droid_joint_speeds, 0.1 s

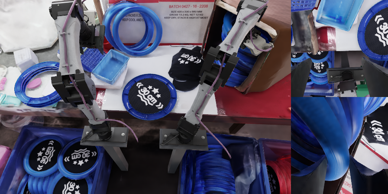R joints -32 112 127 -78 3 113, 405 -417 284, 35 -28 -89, -48 77 -43, 37. L joints 11 86 109 -88 6 11, 271 231 311, 43 -2 -90, -3 -100 1, 87. Camera -313 -55 872, 53 6 -84, 5 -100 -4

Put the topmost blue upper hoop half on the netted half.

[-0.06, -0.73, -1.08, 0.43, -0.30, -0.15, 1.00, 0.00, 0.00, 0.00, 0.00, 0.00, 0.00, 0.48]
